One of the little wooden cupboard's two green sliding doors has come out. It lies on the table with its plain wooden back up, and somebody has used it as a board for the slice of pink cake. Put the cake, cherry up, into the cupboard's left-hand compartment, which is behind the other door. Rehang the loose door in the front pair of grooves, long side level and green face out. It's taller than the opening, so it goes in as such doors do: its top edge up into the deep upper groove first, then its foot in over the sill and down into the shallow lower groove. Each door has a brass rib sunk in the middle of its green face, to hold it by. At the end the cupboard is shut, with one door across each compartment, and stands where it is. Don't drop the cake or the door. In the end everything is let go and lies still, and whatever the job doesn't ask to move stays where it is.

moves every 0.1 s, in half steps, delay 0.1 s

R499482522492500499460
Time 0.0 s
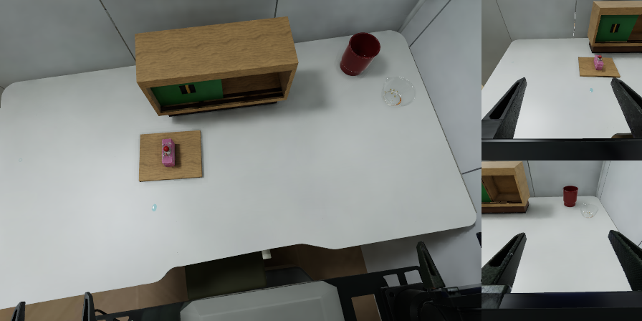C573 R587618252487512598599497513095 L427620227485509598599501515095

R496464542484500498460
R491462577474500496460
R490464600472500498460
R492490612470502498465
R481504615472496498481
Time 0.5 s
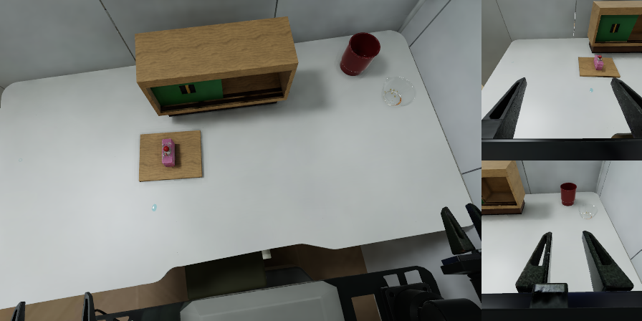C573 R586610267488525596599498513026 L427620227485509598599501515095

R458520581482498497495
R432526551492498499500
R384530536500488500500
R369540538498488500500
R359548536498488498500
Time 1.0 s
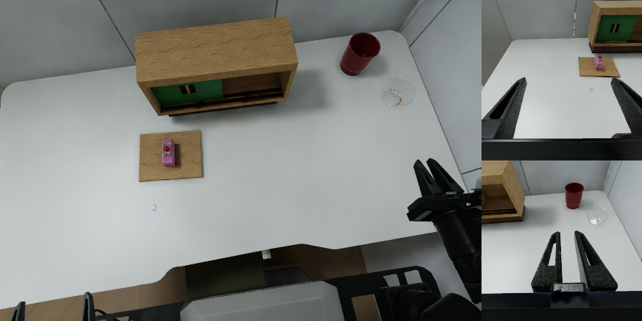C573 R574612284491530595600500509015 L427620227485509598599501515095

R363548537499492496500
R365548537499492496500
R367540541502494498500
R371538542504496499500
R371540542504496499500
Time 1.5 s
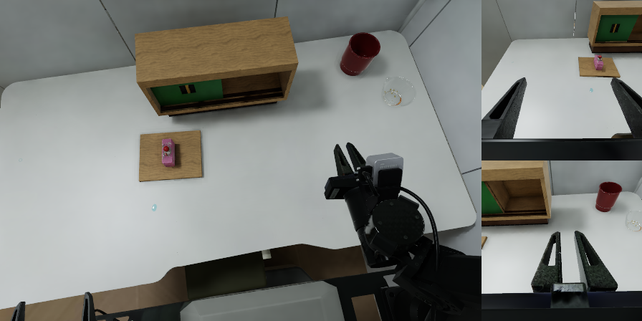C573 R544621294488528595599499513015 L427620227485509598599501515095

R371538542
R373536540504498501500
R373534540506498501500
R373538540
R373538540504498499500
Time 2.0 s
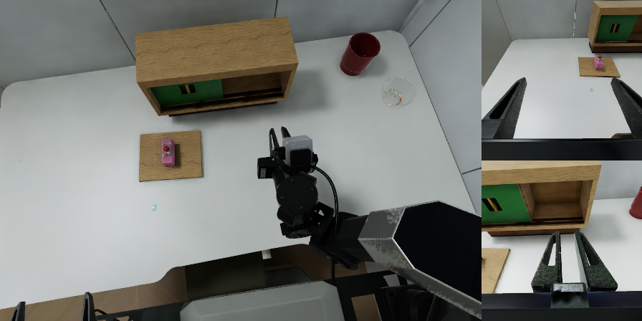C573 R515628305487524596599500513015 L427620227485509598599501515095

R373536540506498501500
R373538538506498501500
R373538538
R373538538504498499500
R373534540506498501500
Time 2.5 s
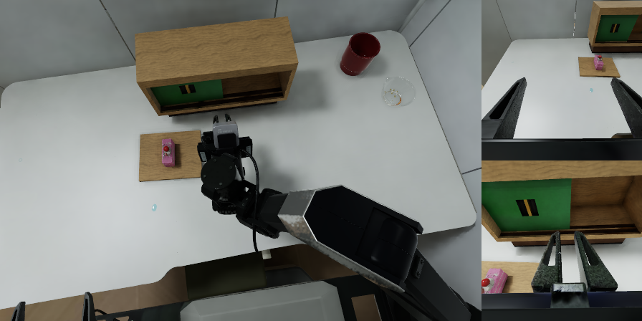C573 R487636316487520597599500514015 L427620227485509598599501515095

R406528547
R438520554
R469508544
R491500535
R497500518
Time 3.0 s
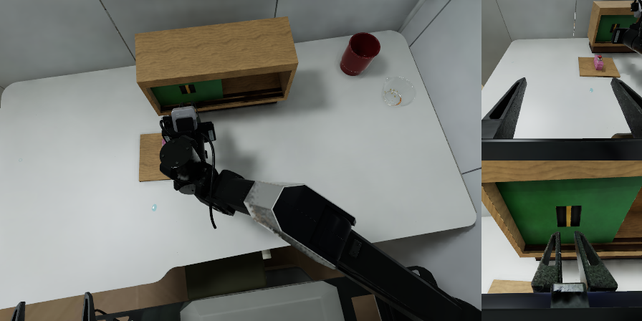C573 R470640326486518597599500514015 L427620227485509598599501515095

R495504505
R496506497
R496506497
R496504497
R496504497
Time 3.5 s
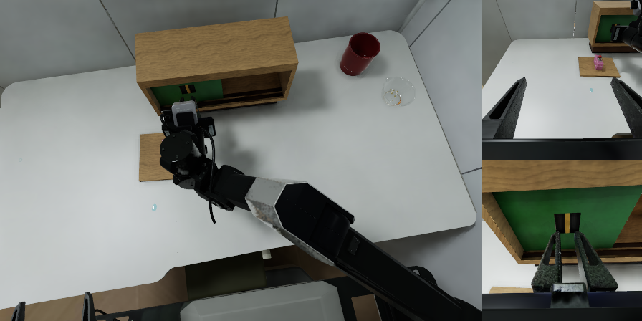C573 R470639328486518597599501514015 L427620227485509598599501515095

R498504498
R498504498
hold
hold
hold
hold
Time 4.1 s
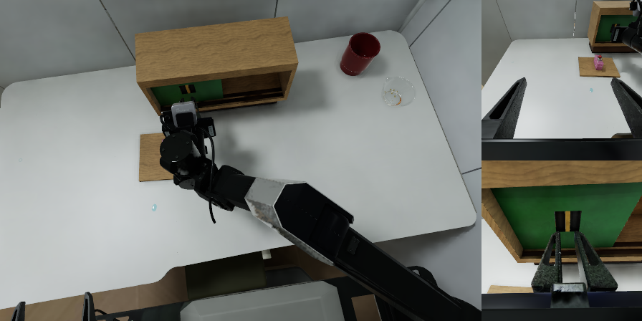C573 R470640328486518597599500514015 L427620227485509598599501515095

hold
R500502512502500500500
R503506525
R501508535 L496478526492500499500
R504504543 L493456551482500497500
R501500535 L487460587470500496500
R501498524 L484472613462500495500
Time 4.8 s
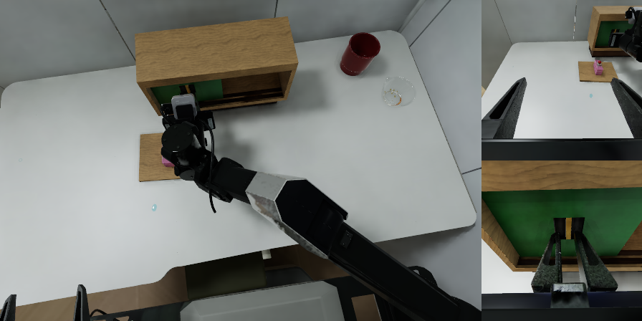C573 R469641333485517597599499515015 L427614232485512598599501515095

R524498514 L482494627460500494500
R551498511 L478506638462500495500
R583496516 L492534624468518495500
R600492522 L505556608474534498500
R608492524 L506582596478548499500
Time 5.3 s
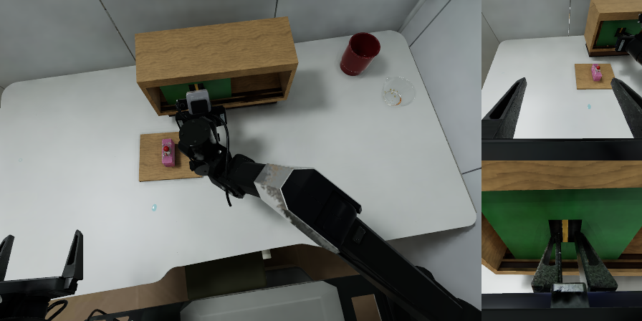C573 R477642336483517597599500517015 L427610253495526596600501505095

R608492522 L508598584480554497500
R606492521 L511608580482560495500
R606494519 L516612583485566494500
R592494517 L522618586487572492500
R579494515 L527624591487578492500
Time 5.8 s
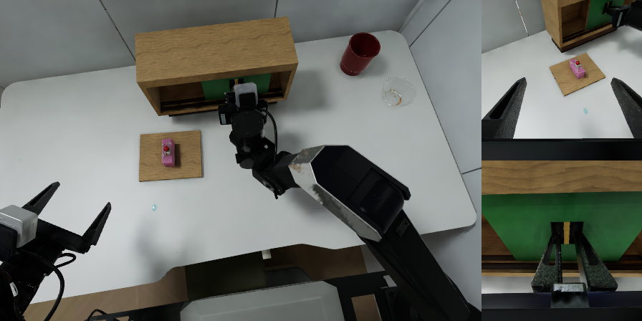C573 R500642340484518597599500516015 L432622270536531588592503461095

R549494511 L529626595491582493500
R531494509 L530630597491582491500
R517494492 L535632596491582491500
R515494480 L537628592491580491500
R519490450494504499509 L538620588491576491500
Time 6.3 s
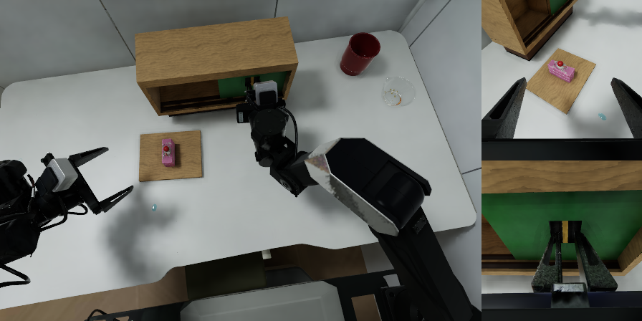C573 R508642340485518597599499516015 L437641287577532555557504418095

R519486424486502498509 L538612584493576491500
R508482443490498499505 L535586568495562491500
R522484459481488493540 L534578559495558491500
R544498462466480487540 L535574552493554491500
R553488471469486489540 L529560537493540491500
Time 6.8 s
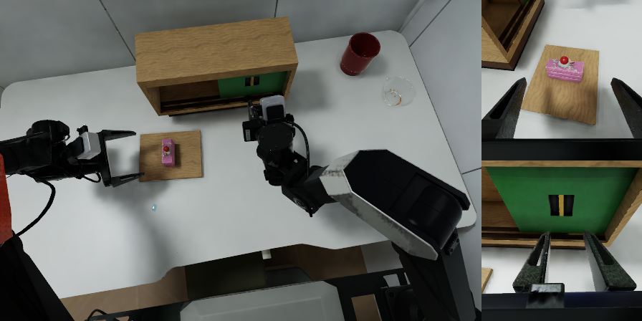C573 R512642327481532593598496521047 L441654299591532527527504404095

R542478486482492495539 L523548520493528493500
R521490495490496499527 L517540509493516493500
R512500498496500497511 L510532501492506497500
R504498501 L502518498
hold
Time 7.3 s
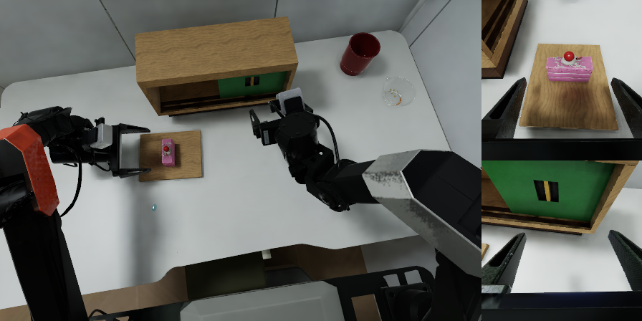C573 R518640324477544587596496528095 L444661303595529512513500401095

hold
hold
hold
L516512498501502496500
L531526498501502494500
L549536499499504490495
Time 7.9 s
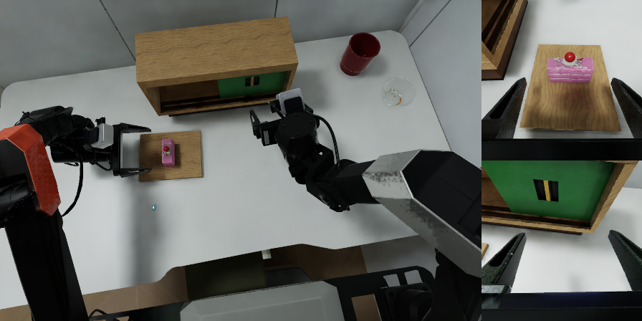C573 R518640324477544587596495528095 L445661303595528512512501401095

L555536498498504488495
L545530496497502490494
L533522495499502494500
L517508496499500496488
L506502499498500498488
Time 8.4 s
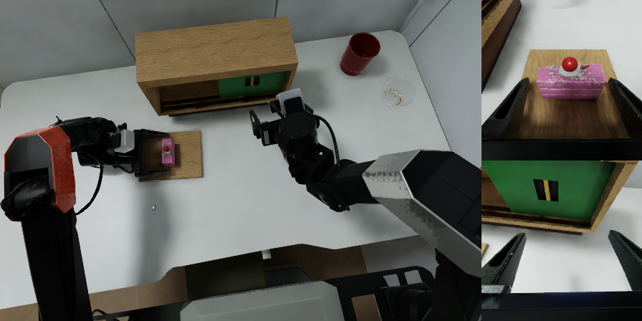C573 R518640324477544587596495528095 L455668303597521510510501401086

L500500498498500500488
L500500500500500500488
L500500500500500500488
L500500500500500500488
L500500500500500500488
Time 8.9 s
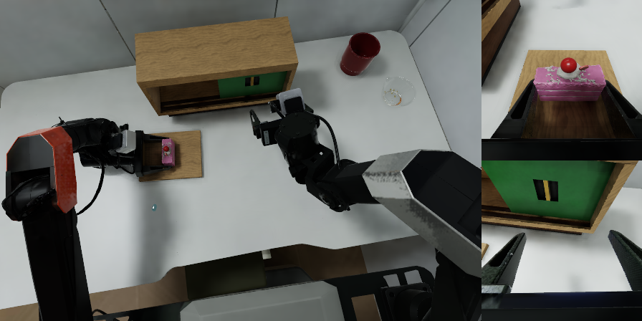C573 R518640324477544587596495528095 L455668303597521510510500401064

L500500500500500500488
L500500500500500500490
L500500500500500500493
L500500500500500500494
L500500500500500500494
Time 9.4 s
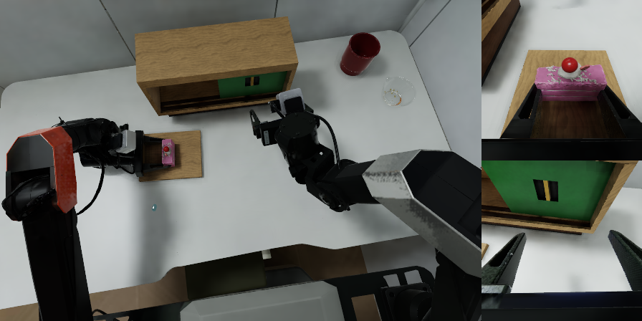C573 R518640324477544587596495528095 L455668303597521510510500401055

L500500500500500500495
L500500500500500500505
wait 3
L500476500
L500452500500498500500
L506450511500482502500
L508456511500478500500
L517450510504468503500
L515450506504472501500
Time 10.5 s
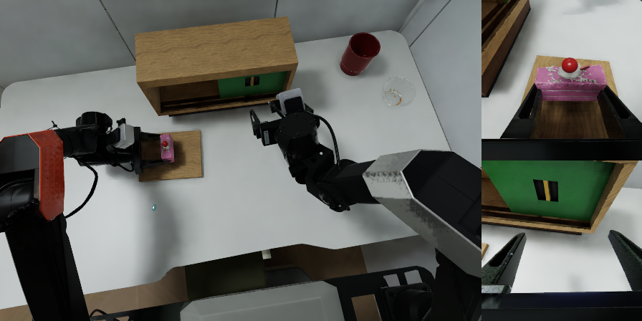C573 R518640324477544587596495528095 L456664305596522517519496402055

L521450511504456503500
L526452514502442502500
L532450517500428502500
L538446520498418500500
L540440520500412498500
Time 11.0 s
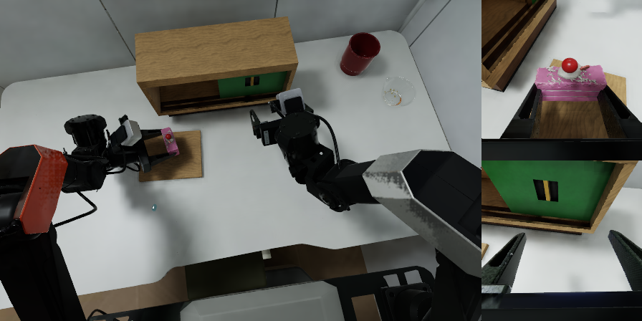C573 R518640324477544587596495528095 L458661309587529540543496410055

L542438518502414498500
L545444512506424499500
L550458503506448501500
L539478510504454503500
L534484515503454505500
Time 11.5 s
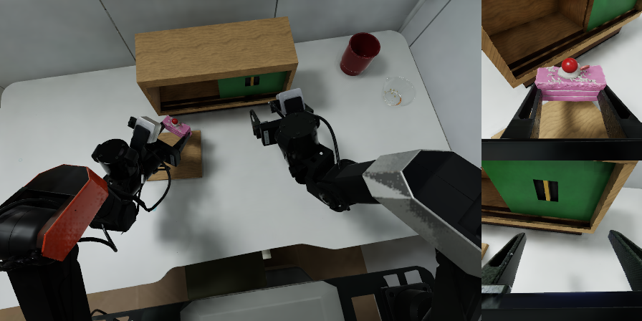C573 R518640324477544587596495528095 L463653315543530585589497455055

L536490517508454503500
L535488521510454501500
L533494525514454498500
L531502525516454498500
L527510520512468500500
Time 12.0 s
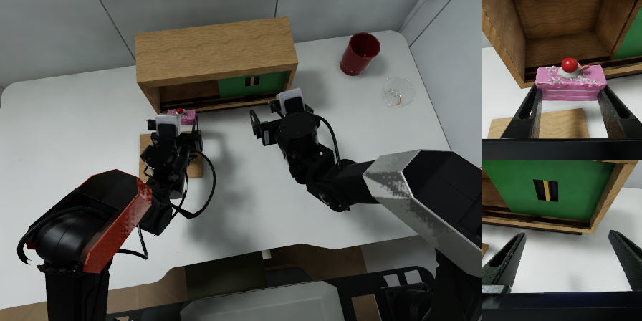C573 R518640324477544587596495528095 L466649321498523597600501501055

L526514514508480499500
L513510508504490499500
L508508503
L502504500
hold
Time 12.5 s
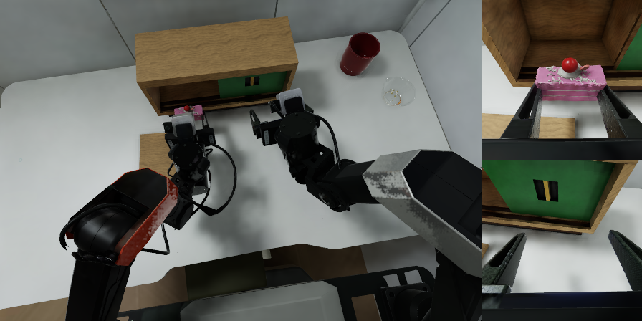C573 R518640324477544587596495528095 L469651323485518597599501515055

hold
hold
L496498530502500500500
L494498558506500501500
L485502579508498501500
L478510586506496503500
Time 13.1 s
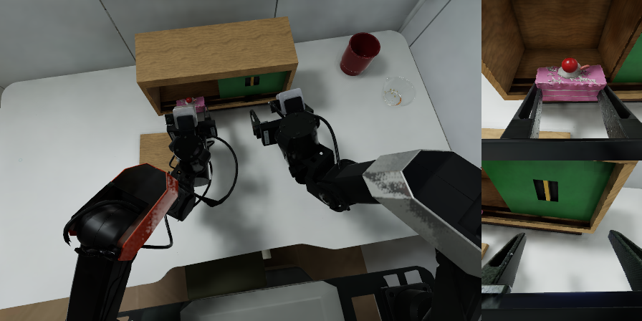C573 R518640324477544587596495528095 L470649330487514598599499513055

L480522570
L482526552
L488528525
L493524509
L496514501
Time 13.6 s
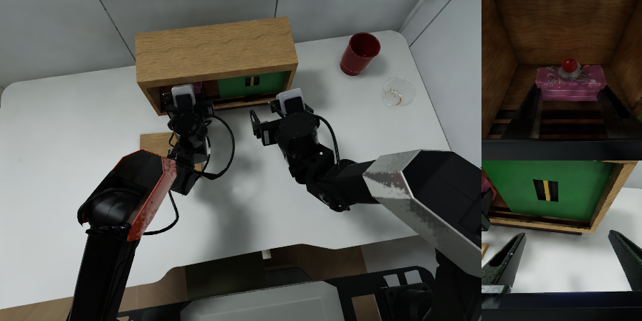C573 R518640324477544587596495528095 L468653342485512598599499515055

L496506501
L496502501
L496500501
hold
L496500501
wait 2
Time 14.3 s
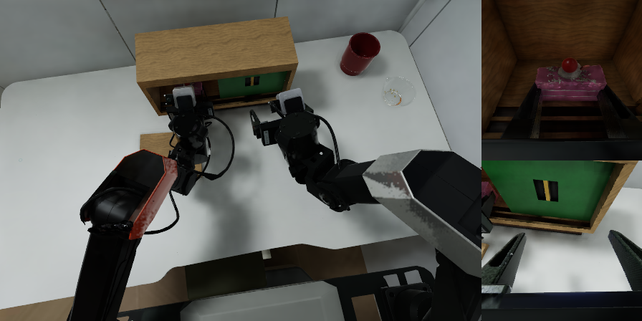C573 R518640324477544587596495528095 L468654342485513598599500515055

hold
hold
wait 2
L500500500500500500529
L500500500500500500529
L502500500500500500519
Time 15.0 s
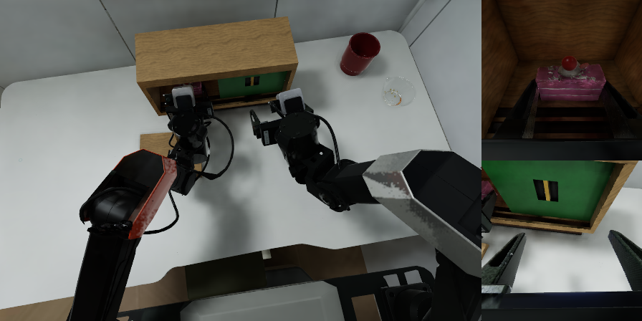C573 R518640324477544587596495528095 L467654342485513598599500515072

hold
hold
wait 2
L502500488
L503498476
L509496455
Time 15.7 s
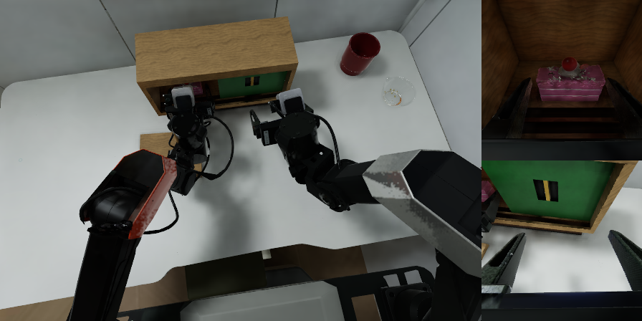C573 R518640324477544587596495528095 L467654341485512598599500515083

L513490439
L521480422496502497500
L520474414492502497500
R487504478499488490500 L513478435492504497500
R476508456501478480500 L503484462492504497500
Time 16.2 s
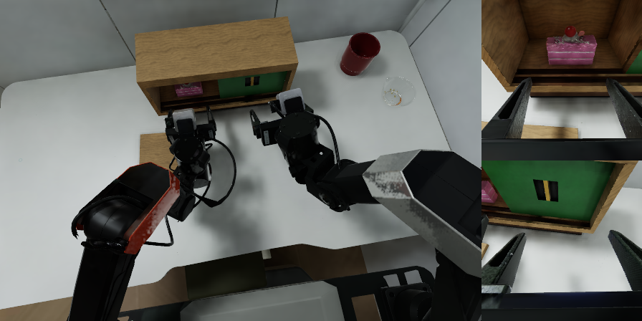C573 R518640324477544587596494528095 L469654326485517597599501515083

R460512428503466468500 L491496477488502496500
R443516407502458460500 L483506477484502498500
R440516398500456458500 L477506478484502498500
R440516398500454456500 L474508482484502496500
R444516401502454456500 L474508486484500496507
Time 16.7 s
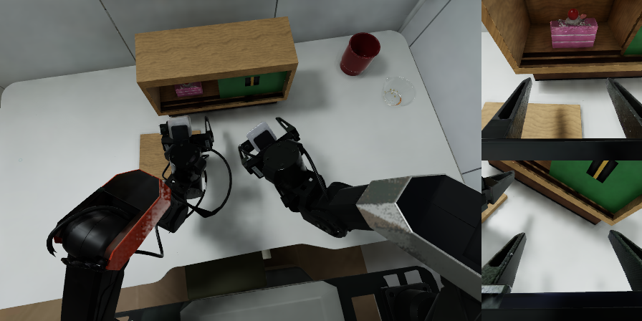C573 R508644306467552579576465555095 L467655320488528595599501512083

R444516401502456458500 L471508488486500498507
R442514401502456458500 L473508490486500498508
R439512402502454458500 L471510492486500498500
R439510402504454458500 L471510494486500498500
R440512400504456458500 L470512496486500496500
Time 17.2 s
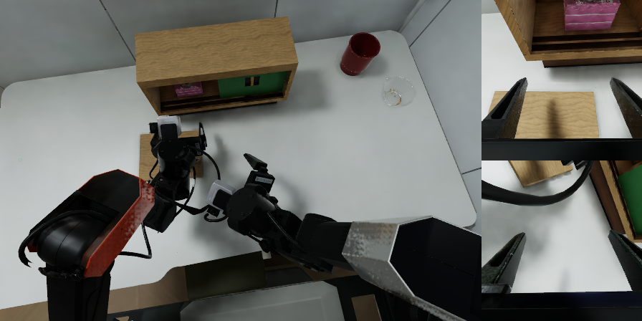C573 R496649283462565566532442575095 L462659317490541591599501510093

R440518398502456456500 L470512496486500496500
R440518400502454456500 L470512496486500498500
R440518400502454456500 L471510494486500498500
R440516400502456456500 L473510494486500498500
R451514422503466468500 L477506495490500497500
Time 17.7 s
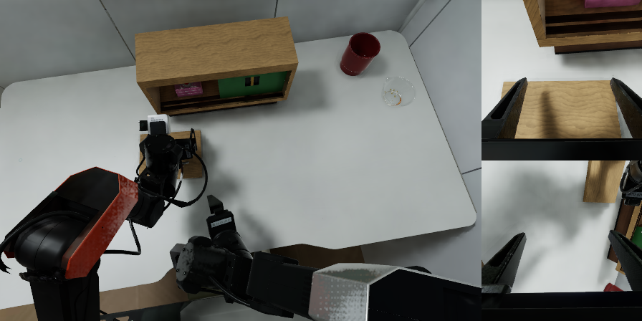C573 R484653260468578554478439576095 L456663315493553585600501508093

R464510444501476478500 L482502497494498497500
R482504471502488488500 L490498499
R491502491 L496498499
L498496502
L498496502
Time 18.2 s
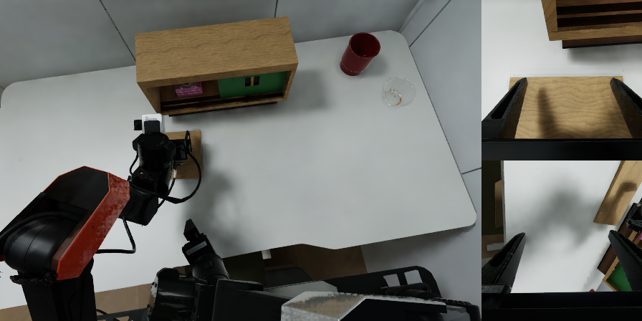C573 R478655250471582550460442571095 L454664314493556583600501508093

L498496502
hold
hold
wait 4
R501512492498504500500 L500506514
R502526484496506499500 L498512530
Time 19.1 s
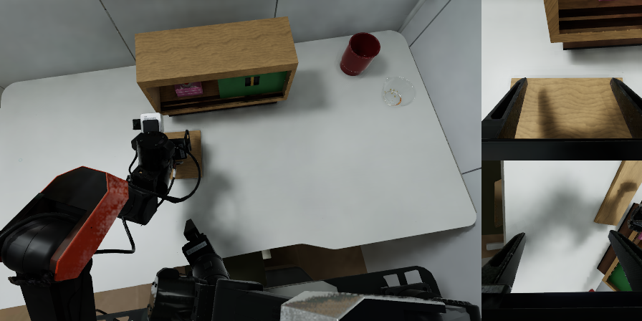C573 R478655250472582550460442571095 L453663315493556583600500508093

R503540476494508497500 L496520544
R506546473495510495500 L491534545
R506548475495508495500 L494542529
R503546476494504497500 L496548514
R503542482494502497500 L500542500
